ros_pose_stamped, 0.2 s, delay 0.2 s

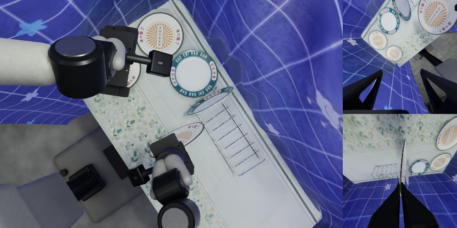R 395 -62 312, 20 3 -98, 11 99 6, 3. L 401 164 421, 1 1 -100, -67 -74 -1, 89. Camera 418 -5 996, 3 4 -100, 83 -56 0
right_pose: {position: {x: 0.3950, y: -0.0619, z: 0.3118}, orientation: {x: 0.057, y: 0.993, z: 0.023, w: 0.099}}
right_gripper: {position: 0.0028}
left_pose: {position: {x: 0.4010, y: 0.1638, z: 0.4210}, orientation: {x: -0.932, y: 0.362, z: -0.004, w: 0.005}}
left_gripper: {position: 0.0889}

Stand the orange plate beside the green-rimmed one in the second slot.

right_pose: {position: {x: 0.4148, y: -0.0645, z: 0.3184}, orientation: {x: 0.045, y: 0.994, z: 0.010, w: 0.096}}
right_gripper: {position: 0.0000}
left_pose: {position: {x: 0.4007, y: 0.1615, z: 0.4230}, orientation: {x: -0.932, y: 0.362, z: -0.004, w: 0.005}}
